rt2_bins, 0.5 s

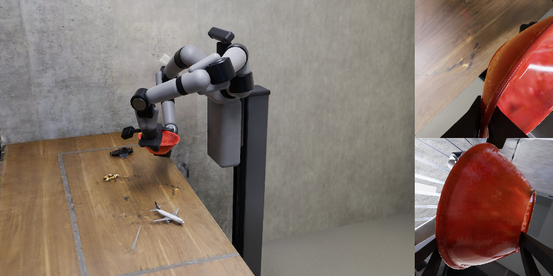R 295 3 190, 34 79 51, 31 42 -85, 75. L 349 109 197, -31 -45 -84, -45 -71 54, 6. Base. Camera 768 1703 836, -34 -87 -34, -93 36 0

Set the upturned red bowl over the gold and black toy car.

0 150 114 135 106 87 122 73 153 112 136 106 85 123 255 128 128 128
